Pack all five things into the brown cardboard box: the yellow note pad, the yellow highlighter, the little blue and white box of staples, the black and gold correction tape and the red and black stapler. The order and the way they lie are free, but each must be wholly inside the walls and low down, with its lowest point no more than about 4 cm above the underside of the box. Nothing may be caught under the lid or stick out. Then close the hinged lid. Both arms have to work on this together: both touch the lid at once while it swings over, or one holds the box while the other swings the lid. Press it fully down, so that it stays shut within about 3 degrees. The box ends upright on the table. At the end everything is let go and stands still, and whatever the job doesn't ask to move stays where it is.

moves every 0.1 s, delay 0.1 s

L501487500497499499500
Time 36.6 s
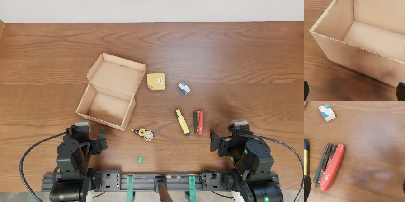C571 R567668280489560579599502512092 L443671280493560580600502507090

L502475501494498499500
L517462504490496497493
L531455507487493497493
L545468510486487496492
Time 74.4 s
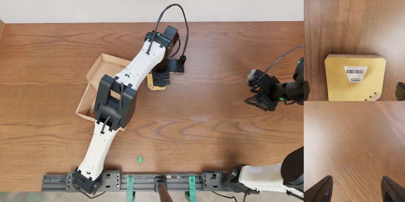C571 R591660308465591523557501582049 L511683338509600500506500400089

L500518499498500500500
L500516498499500500500
L499512498
L499508496
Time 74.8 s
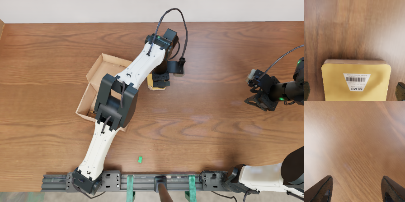C571 R591660308465591523557501582049 L511686339509600501506501400089

L499505497
L499505497
L499505497
L499505497
L499504497
L500503498
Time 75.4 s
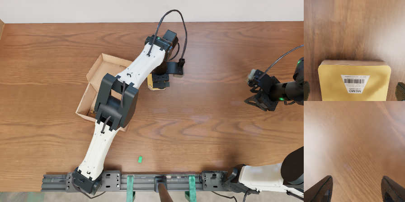C571 R591660308465591523557501582049 L511687338509600501506500400089

L500502499
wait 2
L500506499
L500512498
L499515497
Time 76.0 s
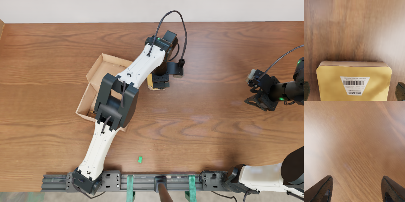C571 R591660308465591523557501582049 L511689338509600501506500400089

L498515497
L499509498
L500505498
L500502499
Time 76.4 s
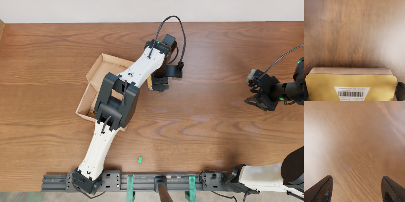C571 R591660308465591523557501582049 L510692338509600500506500400089

L500502499
L500502499
L500502499
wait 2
L501502500499500500460
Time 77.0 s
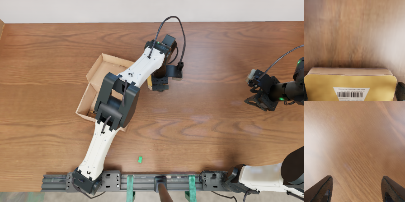C571 R591660308465591523557501582049 L510693337509600500506500400089

L501503500499500500460
L501502500499500500460
L500502500499500500460
L507481501502499498460
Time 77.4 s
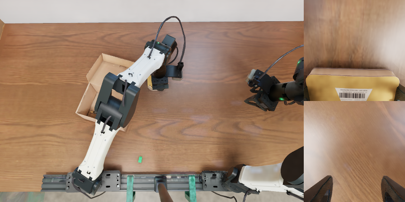C571 R591660308465591523557501582049 L510693337509600500506500400079

L514460502504499497490
L521449484503491497490
L528442470504484497490
L513436453504477497490
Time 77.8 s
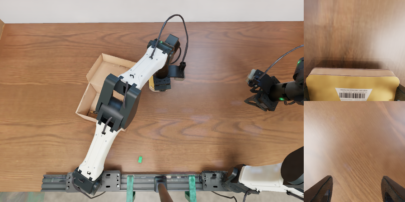C571 R591660308465591523557501582049 L513689334508600498510498401079

L495431446505473497490
L479430447506471497490
L473434450507470497490
L466441451506468498490
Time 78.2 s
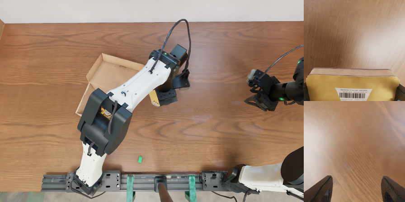C571 R591660308465591523557501582049 L512673313508600499532496405079

L463447451506468498490
L447457467505467499490
L434466483505466499490
L424478503505467500490
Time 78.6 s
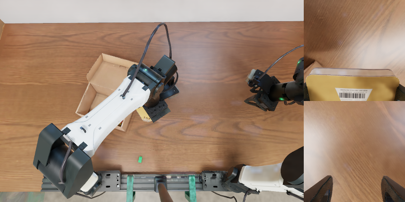C571 R591660308465591523557501582049 L502661297509600503555497416079

L418487516505469501490
L418491520504473502490
L419492519504475502490
L426497517503478503490
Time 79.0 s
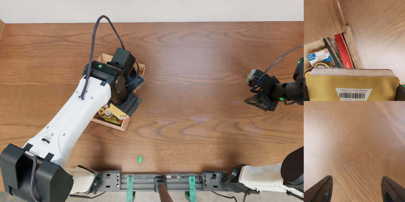C571 R591660308465591523557501582049 L474659301507600506584497445079

L433504514502481503490
L455511510502486503490
L473518505502489503490
L487513500501494503490
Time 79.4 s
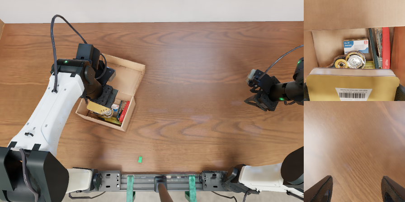C571 R591660308465591523557501582049 L456662306505600508594498465079

L491504498500496502490
L492497501501497502490
L492496502502497502490
L492496502502497502490
